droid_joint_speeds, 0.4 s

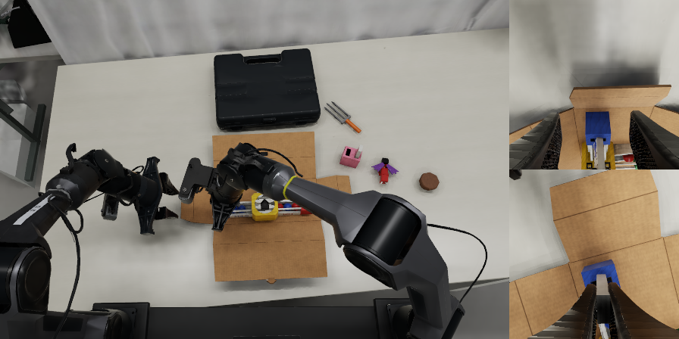R joints 49 121 -90 9 52 -29, 259 86 87, 4 25 -97, 98 -21 -1, 8. L joints -3 94 -44 -34 48 -70, 253 195 88, 1 -42 -91, 100 2 0, 48. Camera -2 1 868, 39 1 -92, -1 -100 -2

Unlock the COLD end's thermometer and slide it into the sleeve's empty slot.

[0.25, 0.05, -0.10, -0.63, 0.13, 2.37, 1.00, 0.00, 0.00, 0.00, 0.00, 0.00, 0.00, 0.52]
